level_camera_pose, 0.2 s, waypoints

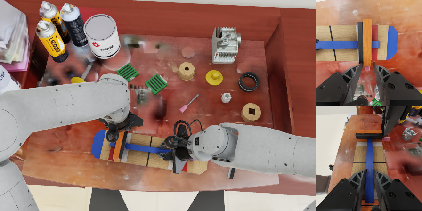R 0 928 219, -65 75 10, 15 0 99, 18. L -119 911 287, 0 100 0, -99 0 16, 30. Camera 972, 0 93 38, 100 0 0
R500732305435575510515500599018 L470728322500600500401500516030

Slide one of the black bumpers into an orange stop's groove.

R500732305434575511516500599000 L471728323501600500401501517030
